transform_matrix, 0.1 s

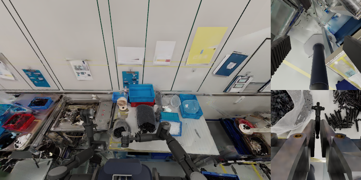R 410 7 181, 55 -6 -83, 6 -99 12, 7. L 448 411 161, -6 -2 -100, 64 -77 -3, 74. Camera -49 -49 1315, 70 1 -71, 2 -100 1
right matrix: 0.835 0.062 0.547 0.410 0.116 -0.991 -0.064 0.007 0.539 0.117 -0.834 0.181; gripper: 0.007
left matrix: 0.763 0.643 -0.062 0.448 0.643 -0.765 -0.016 0.411 -0.057 -0.028 -0.998 0.161; gripper: 0.074

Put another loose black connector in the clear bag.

right matrix: 0.790 0.221 0.572 0.400 0.265 -0.964 0.008 0.044 0.553 0.145 -0.820 0.205; gripper: 0.000
left matrix: 0.763 0.643 -0.062 0.448 0.644 -0.765 -0.015 0.411 -0.058 -0.028 -0.998 0.161
